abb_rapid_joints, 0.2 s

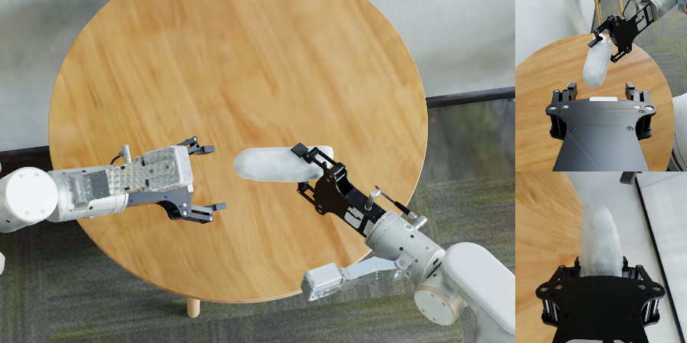R joints 19 29 -44 -79 -43 -12 -7, 525 -46 109, 73 67 -13, 30 -14 94, 42. L joints -49 46 61 -81 -26 5 -48, 497 81 160, 25 -76 -60, -96 -13 -23, 68. Camera 178 40 1056, 34 -3 -94, -8 -100 0
T_ROB_R: MoveAbsJ [19.5,29.3,-44.4,-78.9,-42.8,-12.4,-6.5], vmax, fine, tool0;
T_ROB_R: g_MoveTo 42.3;
T_ROB_L: MoveAbsJ [-49.4,46.1,60.8,-81.1,-26.1,5.0,-48.4], vmax, fine, tool0;
T_ROB_L: g_MoveTo 68.3;

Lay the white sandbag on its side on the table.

T_ROB_R: MoveAbsJ [17.0,29.4,-41.6,-82.4,-35.6,-7.6,-0.7], vmax, fine, tool0;
T_ROB_R: g_MoveTo 23.3;
T_ROB_L: MoveAbsJ [-45.9,50.8,60.6,-86.2,-21.4,-2.4,-42.1], vmax, fine, tool0;
T_ROB_L: g_MoveTo 69.5;
